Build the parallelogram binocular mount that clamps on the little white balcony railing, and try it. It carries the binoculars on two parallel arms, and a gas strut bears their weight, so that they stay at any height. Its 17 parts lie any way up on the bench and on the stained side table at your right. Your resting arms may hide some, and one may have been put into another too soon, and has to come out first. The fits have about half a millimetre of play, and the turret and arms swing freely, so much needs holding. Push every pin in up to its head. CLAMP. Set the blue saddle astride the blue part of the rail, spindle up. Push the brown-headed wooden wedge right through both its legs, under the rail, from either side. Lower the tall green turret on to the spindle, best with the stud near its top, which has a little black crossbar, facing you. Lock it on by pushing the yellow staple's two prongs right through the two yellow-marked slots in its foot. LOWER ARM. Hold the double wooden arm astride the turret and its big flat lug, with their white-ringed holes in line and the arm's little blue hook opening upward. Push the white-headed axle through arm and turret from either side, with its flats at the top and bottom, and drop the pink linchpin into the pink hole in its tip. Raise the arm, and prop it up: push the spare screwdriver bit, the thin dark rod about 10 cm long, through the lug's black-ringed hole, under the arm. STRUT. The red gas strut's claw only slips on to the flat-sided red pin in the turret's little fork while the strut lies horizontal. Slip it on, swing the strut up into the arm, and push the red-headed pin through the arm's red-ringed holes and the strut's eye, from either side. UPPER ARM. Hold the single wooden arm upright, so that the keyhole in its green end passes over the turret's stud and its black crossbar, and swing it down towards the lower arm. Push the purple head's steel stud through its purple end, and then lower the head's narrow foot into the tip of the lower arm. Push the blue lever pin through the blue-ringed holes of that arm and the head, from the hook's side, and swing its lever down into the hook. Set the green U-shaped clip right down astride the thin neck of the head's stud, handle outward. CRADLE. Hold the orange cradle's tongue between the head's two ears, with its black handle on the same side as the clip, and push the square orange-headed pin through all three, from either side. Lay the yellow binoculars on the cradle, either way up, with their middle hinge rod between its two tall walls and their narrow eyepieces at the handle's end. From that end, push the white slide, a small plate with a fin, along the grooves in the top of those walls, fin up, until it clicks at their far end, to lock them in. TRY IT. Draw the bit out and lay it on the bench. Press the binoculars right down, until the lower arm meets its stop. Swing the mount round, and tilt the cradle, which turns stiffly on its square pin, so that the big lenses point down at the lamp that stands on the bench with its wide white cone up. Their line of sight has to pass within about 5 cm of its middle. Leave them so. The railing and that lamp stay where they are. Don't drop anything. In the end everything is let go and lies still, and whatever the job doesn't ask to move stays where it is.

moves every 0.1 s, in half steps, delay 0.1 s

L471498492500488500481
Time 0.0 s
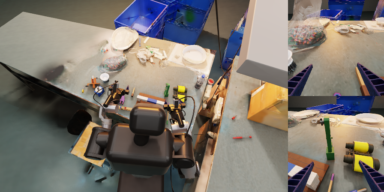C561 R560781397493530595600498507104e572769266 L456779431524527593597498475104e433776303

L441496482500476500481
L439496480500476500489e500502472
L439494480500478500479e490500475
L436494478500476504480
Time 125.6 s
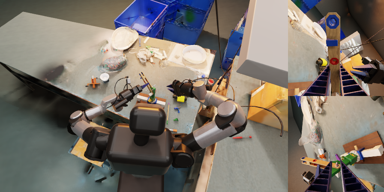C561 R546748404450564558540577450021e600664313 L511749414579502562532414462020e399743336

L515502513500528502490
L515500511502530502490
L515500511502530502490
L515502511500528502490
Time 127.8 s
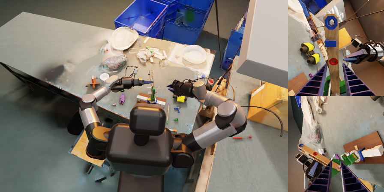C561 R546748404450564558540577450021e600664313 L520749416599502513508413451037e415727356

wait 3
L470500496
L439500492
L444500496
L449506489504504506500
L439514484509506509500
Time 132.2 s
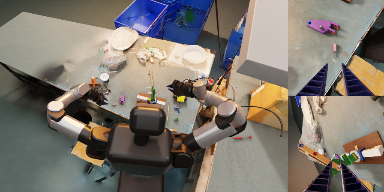C561 R546748404450564558540577450021e600664313 L428791393550586511522500402033e382698329

L496502498
hold
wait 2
L506528500500498500490
L512548501498494502490
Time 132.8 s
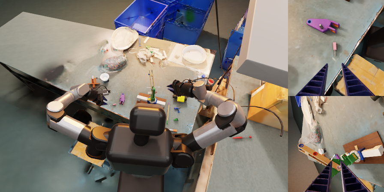C561 R546748404450564558540577450021e600664313 L427792393549586512522501402031e382698329

L514550497496494502495
L512534499
L510528499500498500500
L508524503
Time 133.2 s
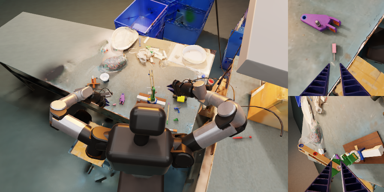C561 R546748404450564558540577450021e600664313 L430800393548587512524500403024e383702331

L508522501
L506516502
L506514502
L504510502
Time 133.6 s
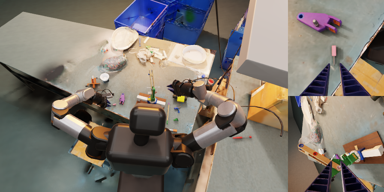C561 R546748404450564558540577450021e600664313 L432804393548587512525500403024e384704333

L504512502
L504514504
L504512502
L500506500
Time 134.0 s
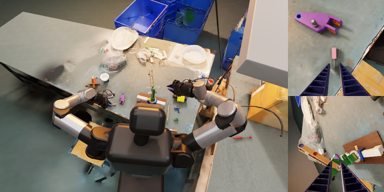C561 R546748404450564558540577450021e600664313 L433806394548587512525500403024e385705334

hold
hold
hold
L500502500500498500476
L500500500500498500476
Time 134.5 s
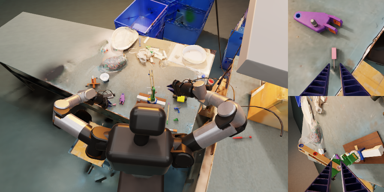C561 R546748404450564558540577450021e600664313 L433807394548587513525500403017e385706334

L500500500500500500490
hold
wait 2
L500478500
L500454500
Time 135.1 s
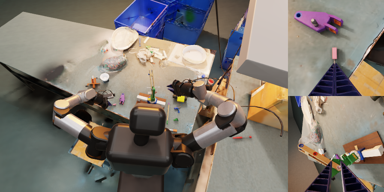C561 R546748404450564558540577450021e600664313 L433806393548587513526500403003e384705334

L502442502
L504442504
L504466502
L504488502
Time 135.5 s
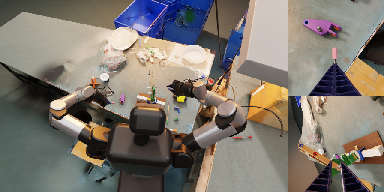C561 R546748404450564558540577450021e600664313 L433797393548587513526500403003e383700331

hold
hold
hold
L527470516511494489498
L552444531523490478498
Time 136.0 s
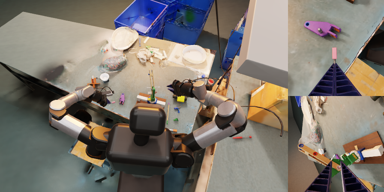C561 R546748404450564558540577450021e600664313 L434795394549586515527501404003e383699330

L562434534525488476498
L562438530525488476498
L564436530524488474498
L562436528525488476498
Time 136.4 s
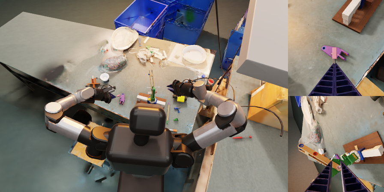C561 R546748404450564558540577450021e600664313 L446781402561572535537513408003e381696326

L560436530525488476498
L562436530525488476498
L560436532525486476498
L564434530526488476498
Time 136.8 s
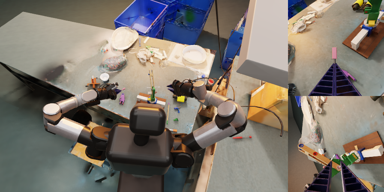C561 R546748404450564558540577450021e600664313 L459767409567552553549523416003e380697324

L564436528525488476498
L562436528524488474498
L562436530524488474498
L560436530524488474498
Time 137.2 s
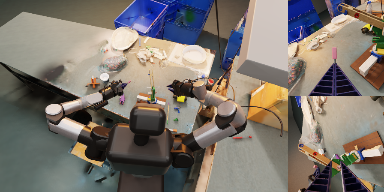C561 R546748404450564558540577450021e600664313 L471753416568528567561528426003e381703327

L562436530525488476498
L560436530525488476498
L562432530526488476498
L560432534526486476498e547582541
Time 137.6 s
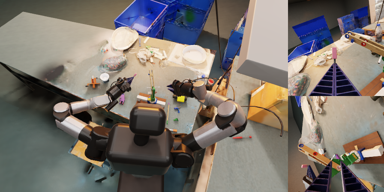C561 R546748404450564558540577450021e600664313 L484739423565503576573529438003e386715335

L558432534524486474498e559588540
L552434535524486474498
L553436537525486476498
L555436537525486476498
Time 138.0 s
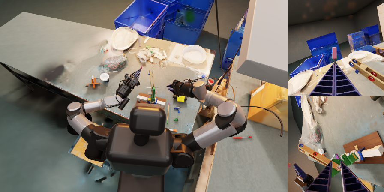C561 R546748404450564558540577450021e600664313 L497725429555477580583526450003e399731344

L557434536526486474498
L555434537524486474498
L528464524513490487498
L505490512504496498498
